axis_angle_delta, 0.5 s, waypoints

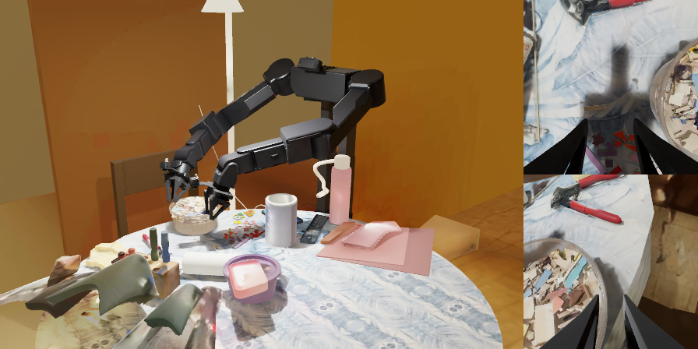R 631 -190 86, 64 29 -71, 24 -96 -17, 24. L 656 39 107, 35 -17 -92, -46 -89 -1, 45. Camera 1701 1209 811, -70 -63 -34, -67 74 0

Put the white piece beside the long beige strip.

right position: -0.7 -1.5 3.2; rotation: 0.43 -0.67 0.60 1.4
left position: -2.6 -4.1 3.1; rotation: 0.06 0.13 -0.99 5.2; gripper: 4.0
